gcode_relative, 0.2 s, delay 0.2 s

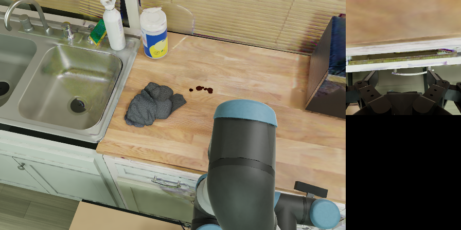R 226 -260 15, 30 3 -95, -6 -100 -5, 85. Camera -162 64 1173, 49 11 -87, 23 -97 0

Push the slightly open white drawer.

G91 G1 X-6.2 Y-0.1 Z-3.9 A-1.1 B-0.5 C0.9 S84.9
